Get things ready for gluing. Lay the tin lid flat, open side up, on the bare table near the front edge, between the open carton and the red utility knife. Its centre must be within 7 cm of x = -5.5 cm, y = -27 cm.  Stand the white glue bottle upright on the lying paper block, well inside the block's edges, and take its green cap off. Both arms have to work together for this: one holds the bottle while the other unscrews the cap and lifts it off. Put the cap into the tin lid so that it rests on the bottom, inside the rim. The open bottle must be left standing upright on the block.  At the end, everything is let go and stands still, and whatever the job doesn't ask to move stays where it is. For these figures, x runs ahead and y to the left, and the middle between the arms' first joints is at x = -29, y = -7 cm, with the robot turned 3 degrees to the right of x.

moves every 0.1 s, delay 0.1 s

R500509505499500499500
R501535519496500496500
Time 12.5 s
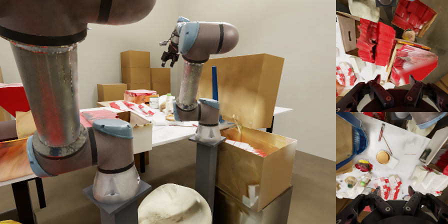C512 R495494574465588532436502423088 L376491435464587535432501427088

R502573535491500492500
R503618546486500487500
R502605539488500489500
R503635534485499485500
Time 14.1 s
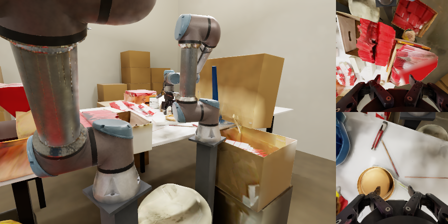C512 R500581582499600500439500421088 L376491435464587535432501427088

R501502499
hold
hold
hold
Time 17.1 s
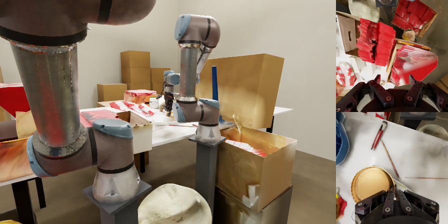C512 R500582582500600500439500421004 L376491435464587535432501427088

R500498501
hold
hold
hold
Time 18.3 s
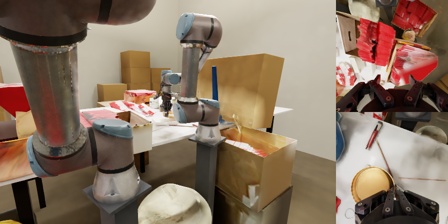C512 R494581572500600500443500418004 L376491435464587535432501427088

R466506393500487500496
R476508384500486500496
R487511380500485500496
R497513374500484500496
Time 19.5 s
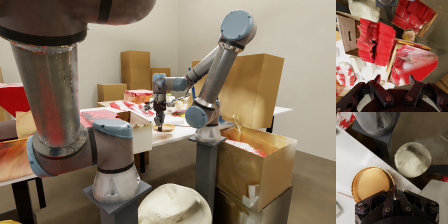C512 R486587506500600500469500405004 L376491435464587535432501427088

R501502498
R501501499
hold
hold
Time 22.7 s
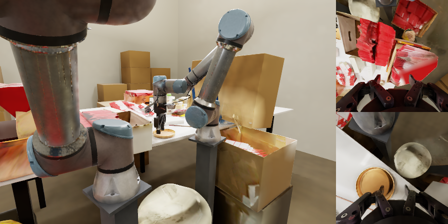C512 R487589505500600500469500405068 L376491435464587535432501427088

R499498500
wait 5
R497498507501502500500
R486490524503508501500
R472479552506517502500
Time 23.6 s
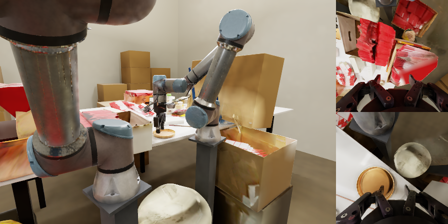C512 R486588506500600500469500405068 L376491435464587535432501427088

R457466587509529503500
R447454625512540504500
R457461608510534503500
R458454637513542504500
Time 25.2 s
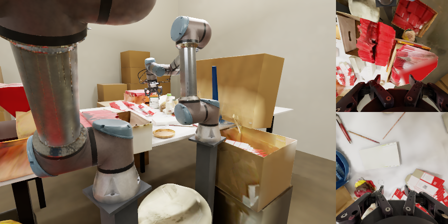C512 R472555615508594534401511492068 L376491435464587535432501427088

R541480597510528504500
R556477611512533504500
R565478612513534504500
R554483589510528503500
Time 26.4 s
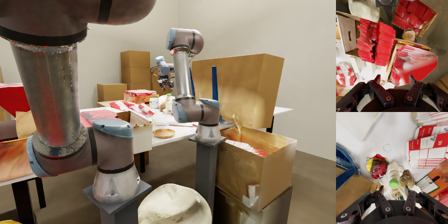C512 R499544666523587544411500546068 L376491435464587535432501427088

R501501502
hold
hold
hold
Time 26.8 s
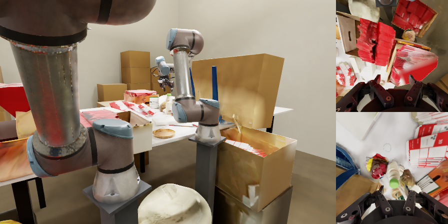C512 R500544667523587544412500547068 L376491435464587535432501427088

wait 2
R501505502500499500492
R502510505500499500492
R503515508500500500492
R504519509
R504519509
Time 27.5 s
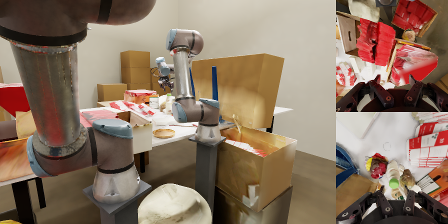C512 R500546668523587544411500546062 L376491435464587535432501427088

R503518508500500500495
R503516507499500500495
R503513505499500500490
R502510504499500500490
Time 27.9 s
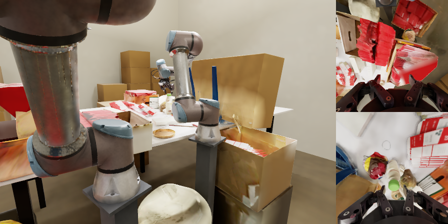C512 R501550670523587544411500547059 L376491435464587535432501427088

R502507503500500500460
R501504502500500500460
R501503501500500500460
R500502500500500500460
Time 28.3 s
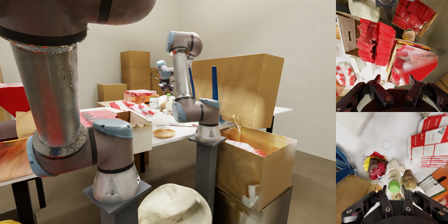C512 R501552671523587544411500547045 L376491435464587535432501427088

R500502500500500500460
R500502500500500500461
R499496498500500500461
R497490496500500500461
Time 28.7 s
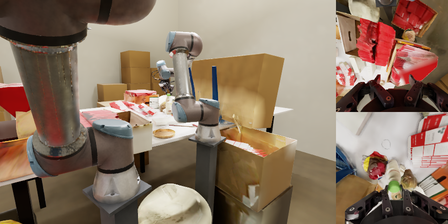C512 R501552671523587544411500547039 L376491435464587535432501427088

R496485495
R495479494
R494474495
R494472495
R494472494
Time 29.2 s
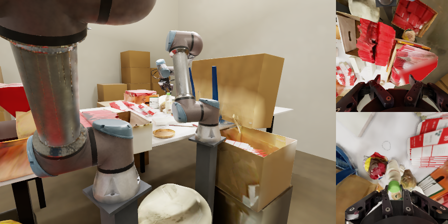C512 R500549670523587544411500546039 L376491435464587535432501427088

R494472494
R495476495
R496482497
R498487498
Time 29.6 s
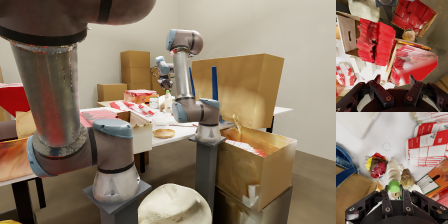C512 R499544669523587544411500546039 L376491435464587535432501427088

R499491499
R499493500
R499494500
R499495500
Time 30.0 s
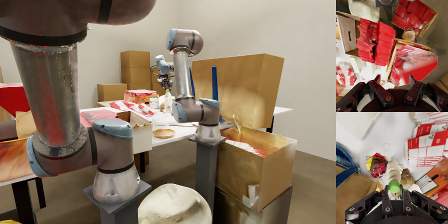C512 R499542668523587544411500546039 L376491435464587535432501427088

R500496500
R500497500
hold
hold
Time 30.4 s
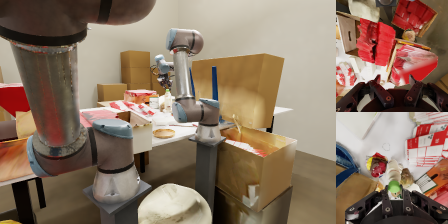C512 R499541668523587544411500547039 L376491435464587535432501427088

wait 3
R500500497499498500490
R501498488498495500490
R501494474497489500490
R502492457495482501490
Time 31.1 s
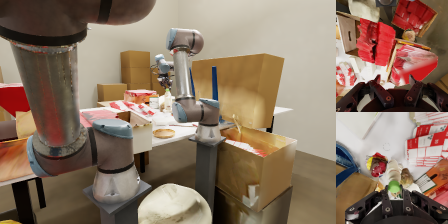C512 R499540667522587544411500545039 L376491435464587535432501427088

R502489439494475501490
R502488423494469501490
R501490408495464502490
R499494396496459502490
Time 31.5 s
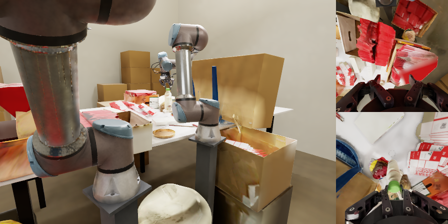C512 R499538654514589544404501528039 L376491435464587535432501427088

R496499389498457502490
R494505385500455502490
R491510385502455502490
R489515390504457502490
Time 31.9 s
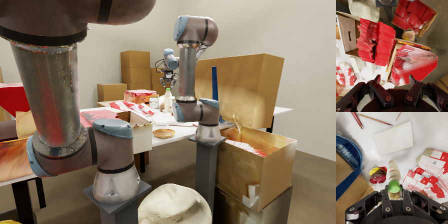C512 R498536628497590543400500493039 L376491435464587535432501427088

R488519399505460502490
R488520411506465502490
R489519427506471502490
R492516447505479501490
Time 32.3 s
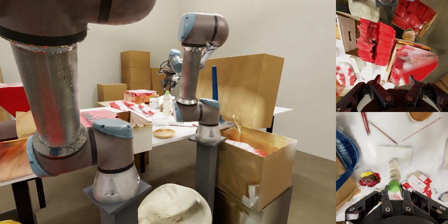C512 R496540604481588543408499460039 L376491435464587535432501427088

R494511466503486501490
R497507481502492500490
R498504490501496500490
R499503495
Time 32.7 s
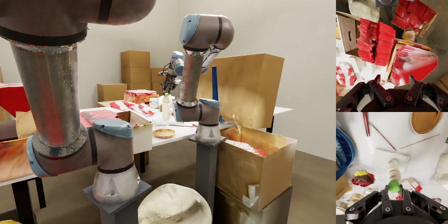C512 R494543594474587542415500448039 L376491435464587535432501427088

R499502498
R499502499
hold
hold
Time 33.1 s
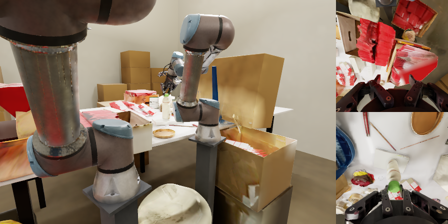C512 R494543593474587542415500447039 L376491435464587535432501427088

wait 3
L500500505500501500500
L501499520500505499500
L503498544501512498500
L506497574502520497500
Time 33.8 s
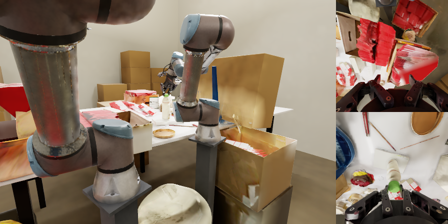C512 R494543593474587542416500447039 L376491436464587535431501427088

L512498605503528496500
L520502634504536496500
L518502612503530496500
L528507630504535496500
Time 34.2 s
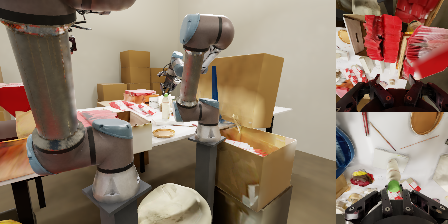C512 R494543593474587542415500447039 L378490458475587543418505443088

L540514649505540496500
L535513622505533497500
L550521642507540496500
L540517605505530497500
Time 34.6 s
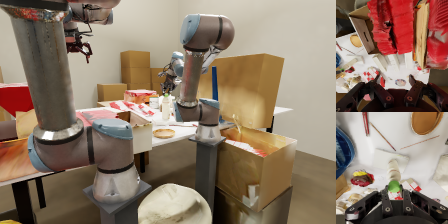C512 R494543593474587542415500447039 L386493490492586551405509470088

L558527628507537497500
L546522597506528498500
L567534621509536497500
L554528592507528498500
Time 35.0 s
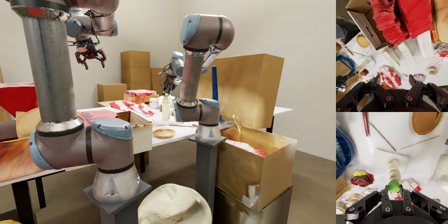C512 R494543593474587542415500447039 L397498518509583555401512498088

L577542613510536497500
L561534585508528497500
L585549603511536496500
L567539577508528497500
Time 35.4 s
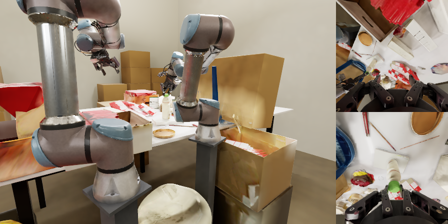C512 R494543593474587542415500447039 L413507543526579556404514525088

L590554590511535496500
L570543567509527497500
L592558576512533496500
L571546556509525497500
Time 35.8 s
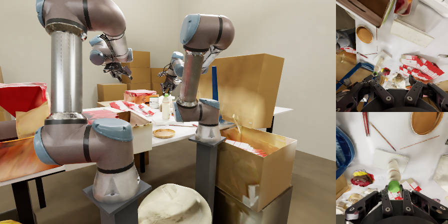C512 R494543593474587542415500447039 L432518563543573553415514550088

L591560561512531496500
L604572559514534495500
L586560546512528495500
L594567541513529495500
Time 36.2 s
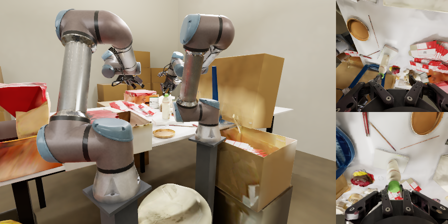C512 R494543593474587542415500447039 L453532578558567547430510571088

L593568533513528494500
L591568527513528494500
L582562520512525494500
L563548513509519496500
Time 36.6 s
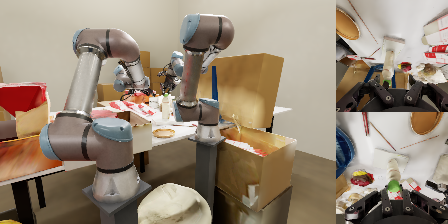C512 R494543593474587542415500447039 L475547587571559538450505586088

L542532507506512497500
L525519503504507498500
L513510502502504499500
L507505501
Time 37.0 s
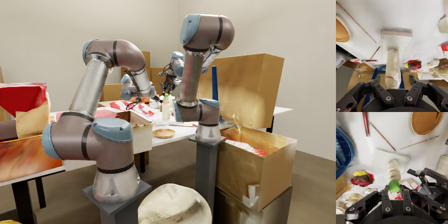C512 R494543593474587542415500447039 L486557589577555532461501592088

L503503501
L502502500
hold
hold
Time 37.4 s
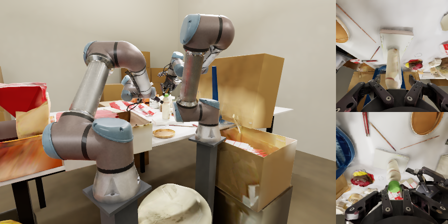C512 R494543593474587542415500447039 L488557589578554532462500593088

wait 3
R497500499 L503504502
R494501498 L506509503
R491501497 L509514505
R489502497 L511517506
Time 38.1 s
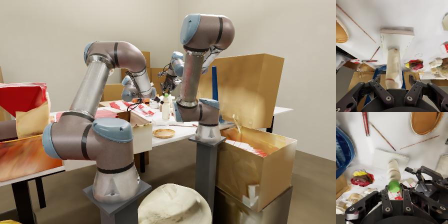C512 R493543593474587542415500447039 L488559589578554531462500593088

R489501497 L511516506
R490502498 L511514505500499500492
R492503498 L510511505500499500492
R494504499 L509508504500500500487
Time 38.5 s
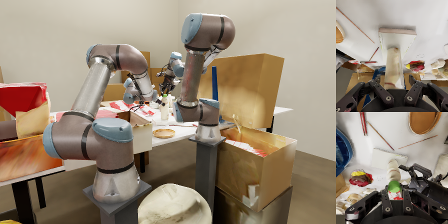C512 R491544592474587542415500447039 L491562590578554532462500593088

R496504499 L507506504500500500487
R498503499 L505504503500500500460
R499503499 L504503502500500500460
R500502499 L502502501500500500460
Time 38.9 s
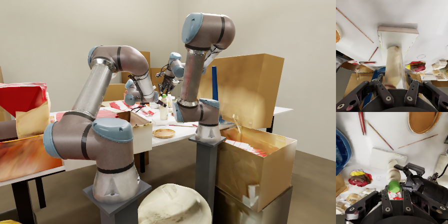C512 R490544592474587542415500447039 L493564591578554531462500593075

L501501501500500500460
L501500500500500500460
L501500500500500500460
R499501499499491500490 L501500500500500500460
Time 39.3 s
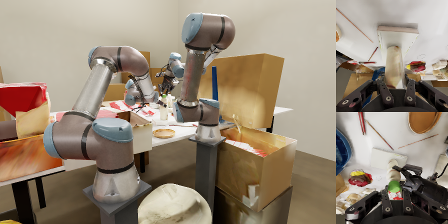C512 R490545592474587543415501447039 L493564591578554532462500593061

R499501499499483500490
R499501499499476500490
R499501498499471500490
R499501498500468500490
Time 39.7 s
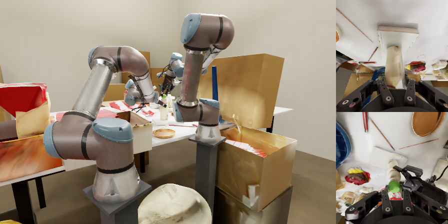C512 R490545592469587539422501437039 L493564591578554532462501592061

R499501498500467501490
R499500498500466501490
R499500498499466501490
R499500498499466500490
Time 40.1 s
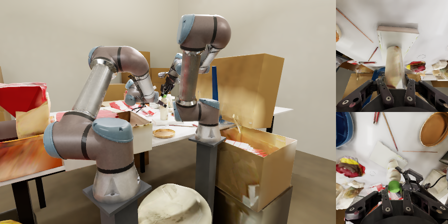C512 R489545591460587530442501419039 L493564591578554532462501592061

R499500498499466500490
R499500498500466500490
R499500498500466501490
R499500498500466501490
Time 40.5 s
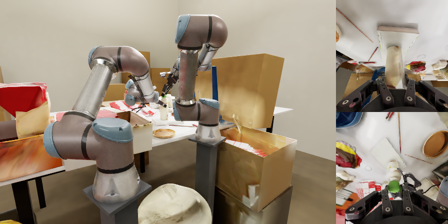C512 R489545591453587517467501406039 L493564591578554532462501592061

R499500498499466501490
R499500498499466501490
R500500498499466500490
R500499497499466500490
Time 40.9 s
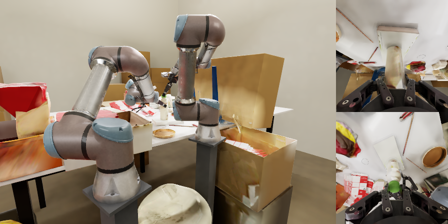C512 R489545591450587503495500400039 L493564591578554532462501592061

R500499497500466500490
R500499497500466500490
R500498498500466500490
R500498498499466500490
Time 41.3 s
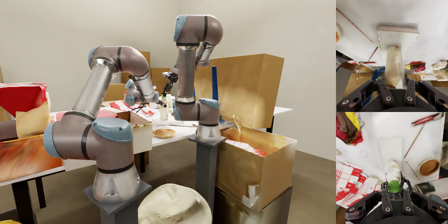C512 R489545590452587489523500403039 L493564591578554532462500592061

R500498498499466500490
R500495498499474501490
R500493499500482501490
R500489499500490501490
